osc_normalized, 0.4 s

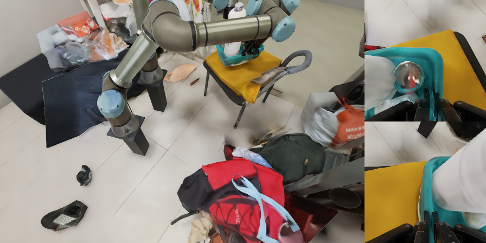R 549 329 530, -35 15 -93, -48 82 31, 6. L 441 442 528, 13 -29 -95, -48 82 -31, 7. Camera 473 -548 1157, -19 48 -86, 96 28 -5

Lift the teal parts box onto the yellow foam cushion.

[0.065, 0.112, -0.060, 0.001, 0.000, 0.016, 0.99, 0.057, 0.103, -0.058, -0.001, 0.000, 0.012, 1.00]
